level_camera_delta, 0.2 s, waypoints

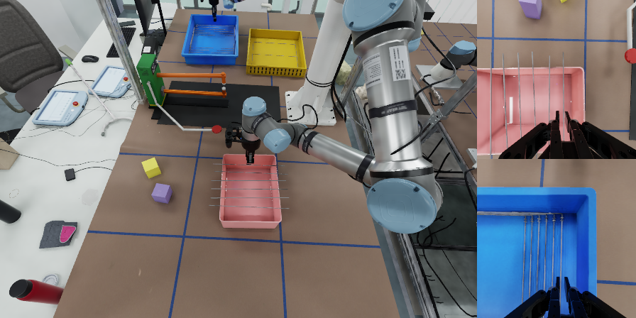R -166 933 1987, 0 100 0, 1 0 100, 14. L 62 854 594, 0 100 0, 2 0 100, 17. Camera 1007, 2 82 58, 100 -2 0

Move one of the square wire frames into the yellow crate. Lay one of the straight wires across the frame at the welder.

R499500500500500500501 L501499504500500500501
